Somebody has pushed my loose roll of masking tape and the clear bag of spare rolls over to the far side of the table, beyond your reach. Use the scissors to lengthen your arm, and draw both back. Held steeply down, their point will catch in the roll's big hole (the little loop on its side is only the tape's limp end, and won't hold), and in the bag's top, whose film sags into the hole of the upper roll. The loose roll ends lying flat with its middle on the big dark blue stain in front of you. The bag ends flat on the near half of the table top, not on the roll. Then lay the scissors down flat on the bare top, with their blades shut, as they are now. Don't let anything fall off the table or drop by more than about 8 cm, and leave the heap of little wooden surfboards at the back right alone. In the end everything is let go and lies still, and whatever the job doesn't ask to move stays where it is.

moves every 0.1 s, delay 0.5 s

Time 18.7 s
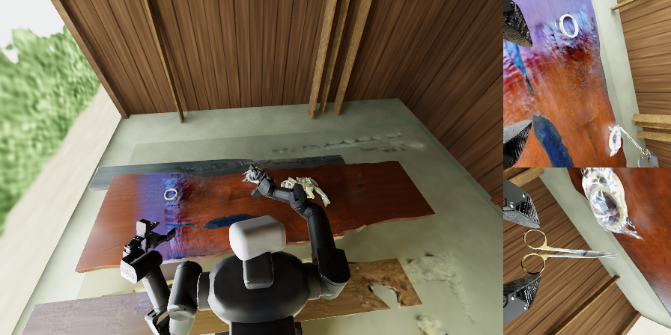C552 R508782474472543586414449498063e563709353 L391769363523558578595504470092e427759256

R503500501
R502501500
hold
hold
hold
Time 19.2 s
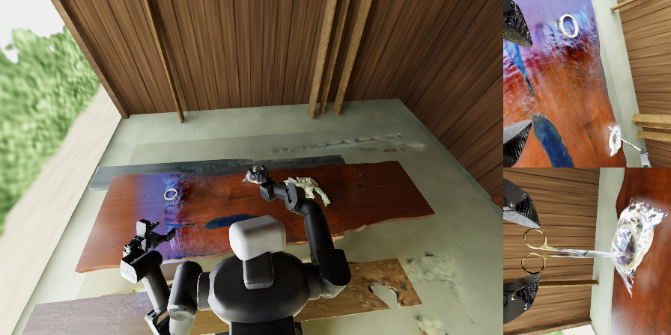C552 R508782474472543586405500470063e560705354 L391769363523558578595504470092e427759256

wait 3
R501501500
R502502500499501500490
R503502501
R503500502499501499490
R502500502
R501499502e505505499
R501499502499500500490e506505499
R503501502
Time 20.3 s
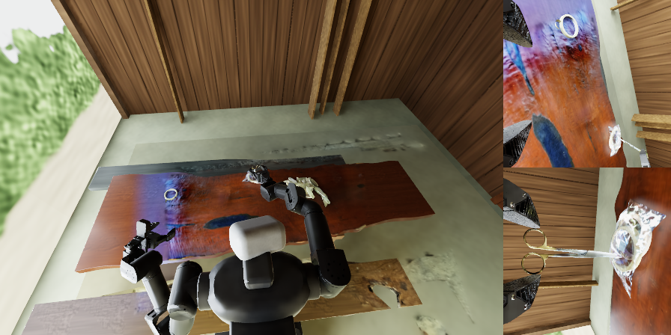C552 R509782474473543586405500470063e560706354 L391769363523558578595504470092e427759256

R502498503
R502500501499500500490
R501501501
R502499502
R502499502499501500490
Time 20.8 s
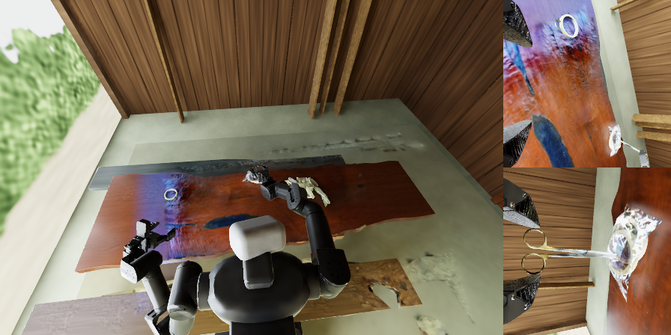C552 R511783475474545585404500470063e561707354 L391769363523558578595504470092e427759256

R501501501
R500499502e503506499
R500500501499500500490e504506498
R503502501
R502501502
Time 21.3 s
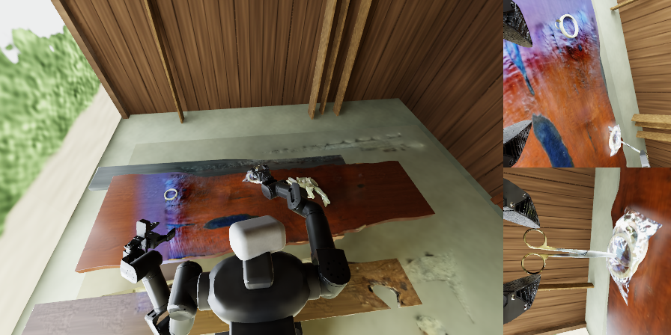C552 R512784475474546585404500471063e561707354 L391769363523558578595504470092e427759256

R500503501
R497504500
R497503500
R498503500
R498503500
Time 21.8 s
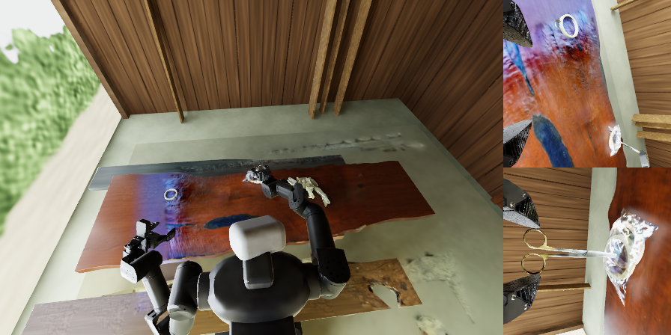C552 R513785476475548584404500471063e562709353 L391769363523558578595504470092e427759256

R498504499
R498504499
R498504500
R498503500e499509497
R499504500e500508497
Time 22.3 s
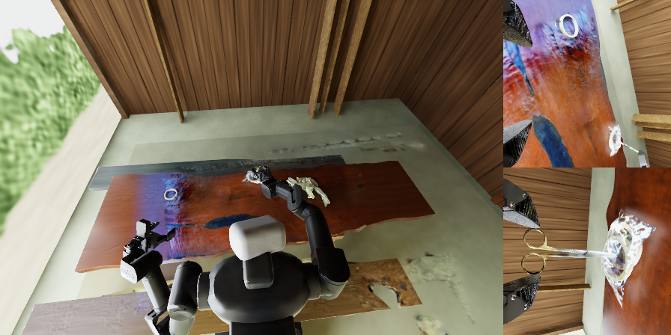C552 R513786476475548584404500471063e561711353 L391769363523558578595504470092e427759256

R501505500
R500500500
R500500500
hold
hold
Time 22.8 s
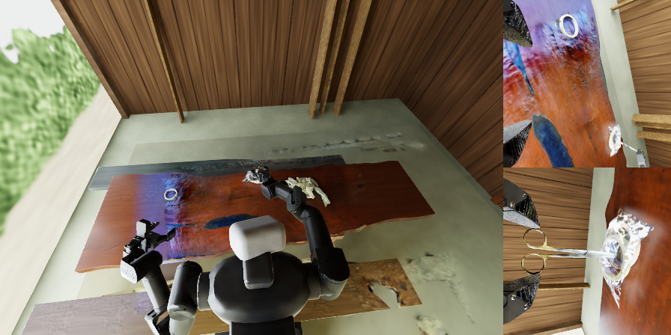C552 R512788476474548584405501470063e560713352 L391769363523558578595504470092e427759256

hold
hold
R499498498498500500490
R498496497496500499490
R498495497494500498490
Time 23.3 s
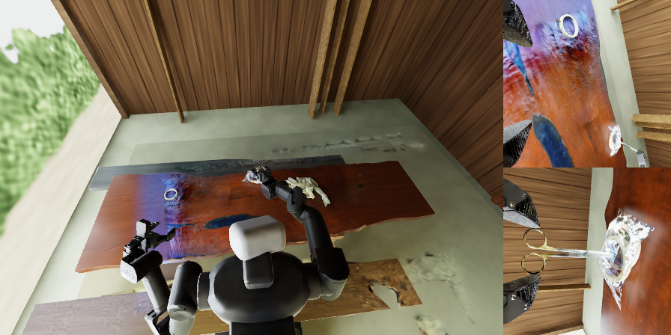C552 R513788476475548584404500471063e559714352 L391769363523558578595504470092e427759256

R499495497493500498490
R499495496493500498490
R498495495494500499490
R499496492497494499490
R501496489499487500490
R507497491500488500490
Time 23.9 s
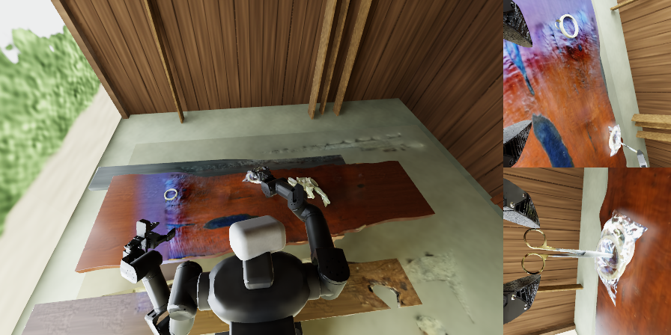C552 R513788475476553581404500471063e560711353 L391769363523558578595504470092e427759256

R506497491501489499490
R501498488501487500490e524496498
R503499488500488500490e522498498
R504499488500491501490
R501499486500490500490
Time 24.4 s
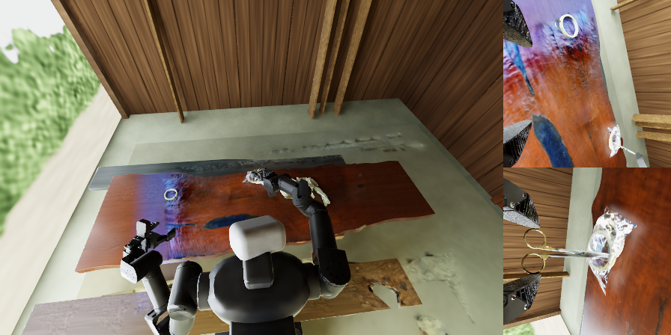C552 R513787470469561573408499461063e566705354 L391769363523558578595504470092e427759256

R502498486500490500490
R504497489501492500490
R504498488501491500490
R503499487500490500490
R503499487500490499490
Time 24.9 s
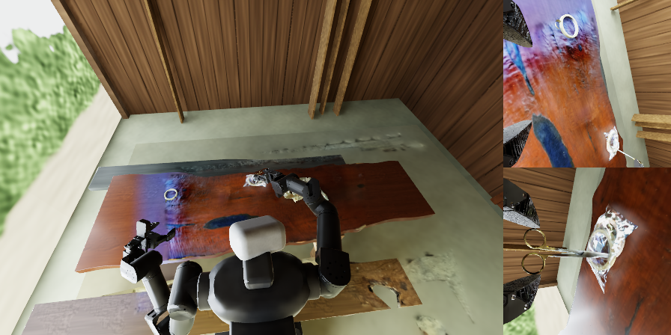C552 R514787464456560566417500444063e575703354 L391769363523558578595504470092e427759256

R503498488501491499490
R503498488501491500490
R503498487500491500490
R503499486500491500490
R503498488500491500490
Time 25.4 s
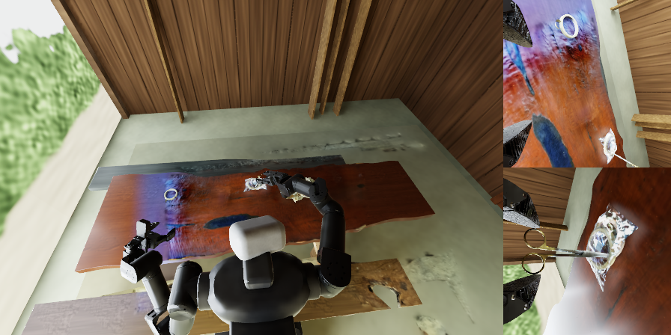C552 R515787457444560557428499431063e582701354 L391769363523558578595504470092e427759256

R504499488500495500490
R504498489
R503499486
R502499486
R502499491
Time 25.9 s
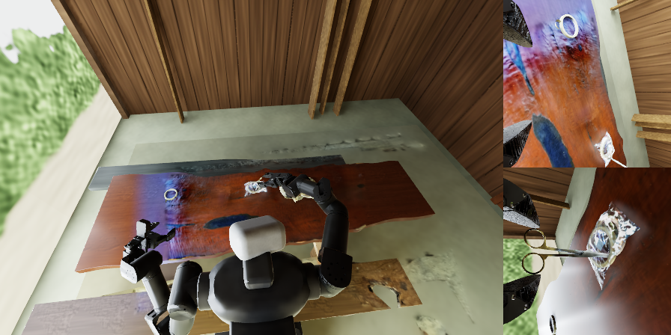C552 R515787449435560546442500418063e587699352 L391769363523558578595504470092e427759256

R502498492
R502497489
R503498486
R503498486
R502498492
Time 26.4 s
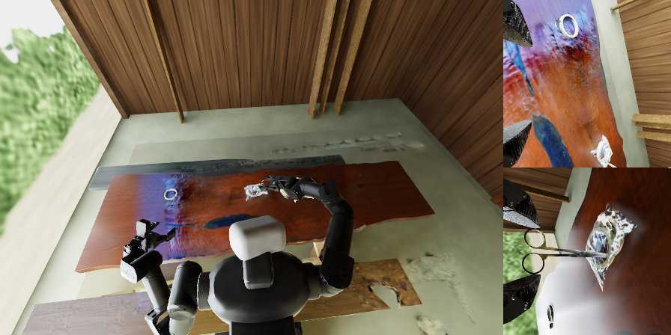C552 R517787443434560544444500417063e592697351 L391769363523558578595504470092e427759256

R501498492
R502498489
R503499486
R503499486
R501498492
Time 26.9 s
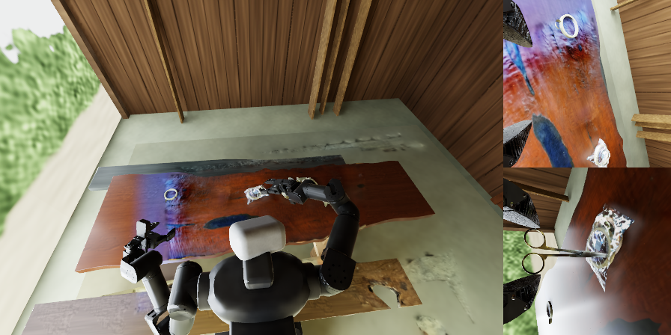C552 R518787437434561544444499417063e597695349 L391769363523558578595504470092e427759256

R502498492
R502498489
R503498486
R502498485
R502498492
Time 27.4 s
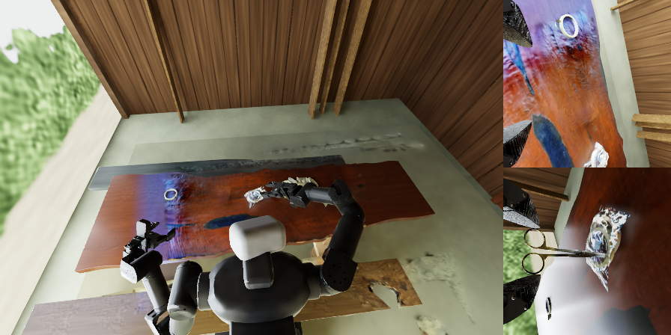C552 R519788431434561544444499417063e602693347 L391769363523558578595504470092e427759256

R502499491
R502499489
R502499486
R502499485
R502499491
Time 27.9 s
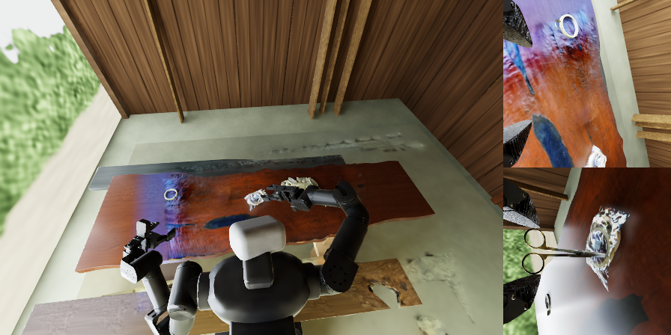C552 R520787425434560544444500417063e606691345 L391769363523558578595504470092e427759256

R502499491
R502498489
R502499486
R503499485
R502499491
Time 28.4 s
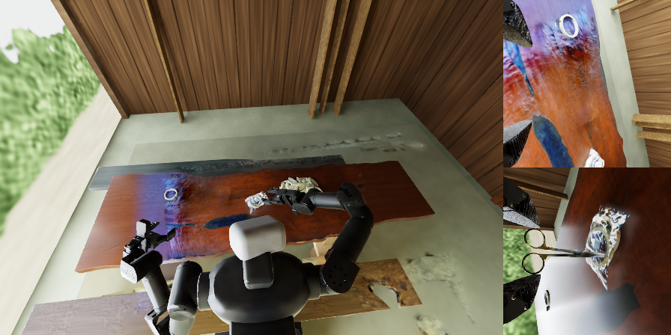C552 R521787419434560544444500417063e609690342 L391769363523558578595504470092e427759256

R502499491
R502499488
R503499485
R502499485
R501499491
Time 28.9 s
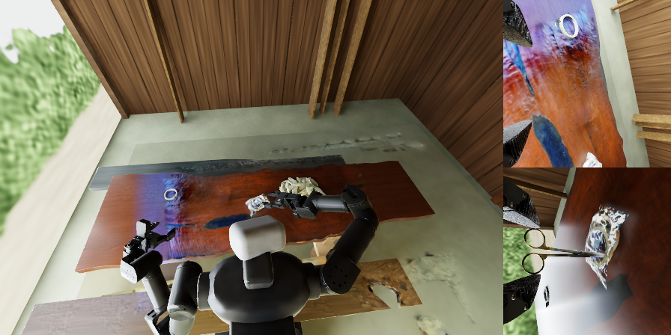C552 R522787413434560544444500417063e613690340 L391769363523558578595504470092e427759256

R501499492
R502498490
R503498486
R503498487
R502498493
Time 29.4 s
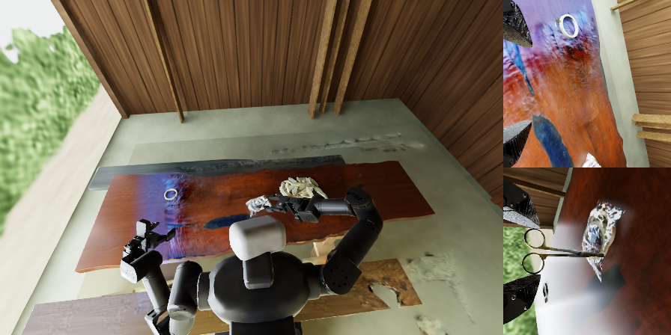C552 R523787407434561544444500417063e616689337 L391769363523558578595504470092e427759256

R501498492
R501497489
R502499486
R503499487
R502498493
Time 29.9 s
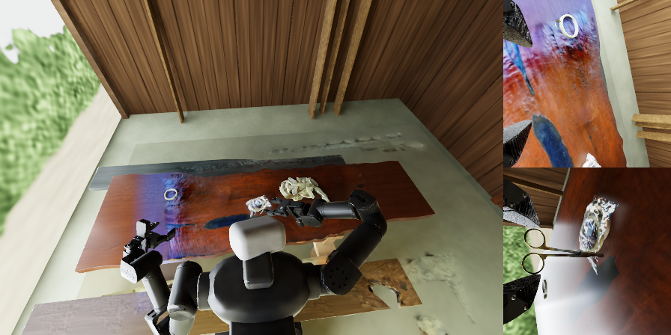C552 R525788401434561544445499417063e619689334 L391769363523558578595504470092e427759256

R501498494
R501497494
R501497499501502500490
R500496507501505500490e497496504
R499488507500510500490e499494501
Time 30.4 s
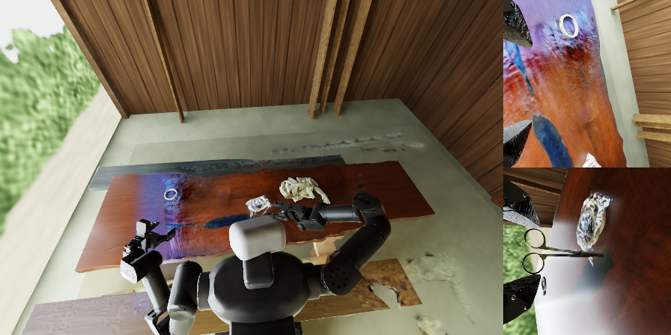C552 R526788395434561544445499417063e622689332 L391769363523558578595504470092e427759256

R498481503500514500490
R497472500501517501490
R497469499501518501490
R496466498501517501490
R497464498501516501490
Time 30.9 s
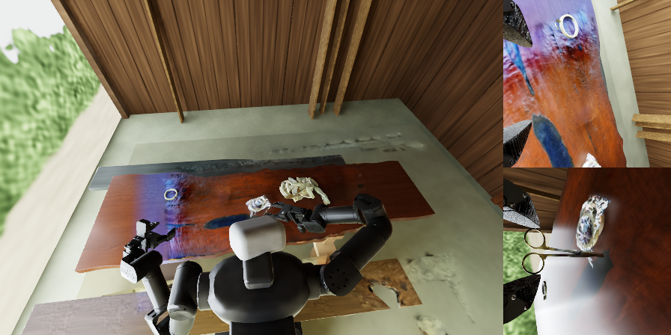C552 R526787394436561547441500419063e622688331 L391769363523558578595504470092e427759256

R496476499501509501490
R496490501
R500498501
R500498501
R500498501
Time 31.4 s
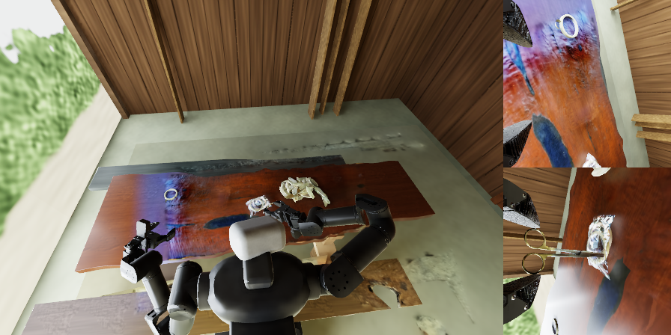C552 R527775395456561566417501444063e623685330 L391769363523558578595504470092e427759256

R500498501
R500498501
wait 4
R499500502e500500500
R497501506501497500490e498500502
R494504511501495500490e496500505
R492506516502493500490e493500509
R488506521503490500490e490500511
R487508524503488499490e488501513
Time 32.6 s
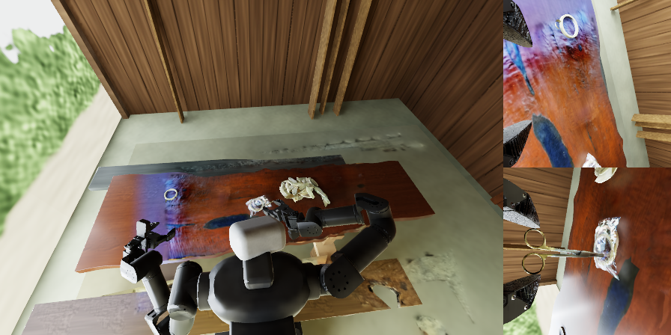C552 R526770395459560568415500448063e623684330 L391769363523558578595504470092e427759256

R487508526502487498490e487502515
R486508526502485498490e485502516
R485508527503484498490e483503517
R487511525502483497490e481504518
R488511523501483496490e480504517
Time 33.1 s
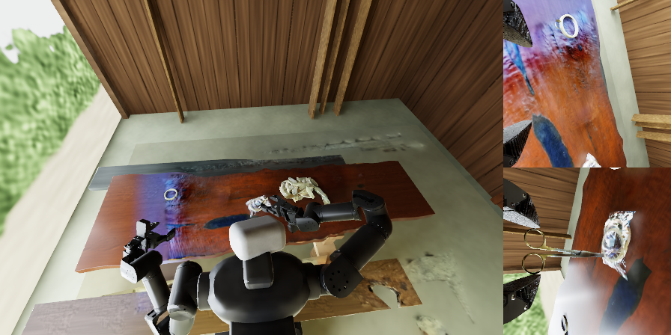C552 R521771402449557564422502437063e620684333 L391769363523558578595504470092e427759256

R491511522500483495490e479505517
R492510519499483495490e478506516
R495510517498484494490e477506515
R497510513498484493490e477506514
R499508511497485494490e478507513
